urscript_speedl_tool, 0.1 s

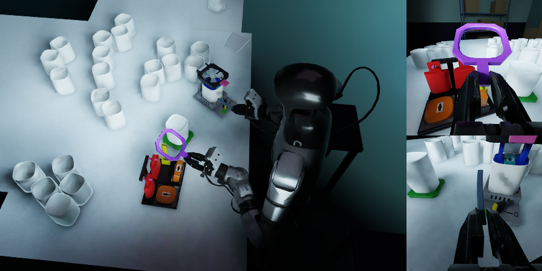R 123 1014 813, -85 35 40, 43 2 90, 9. L -44 949 563, -90 -3 43, 43 1 90, 16. Camera 1090, 0 83 56, 100 0 0

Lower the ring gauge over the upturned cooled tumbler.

speedl(in_tool([0.041, -0.081, 0.147, 0.52, -0.12, -0.23]), a=5) # right
rq_move(255) # right
speedl(in_tool([0.041, 0.158, 0.093, -0.09, -0.66, 0.13]), a=5) # left
rq_move(254) # left
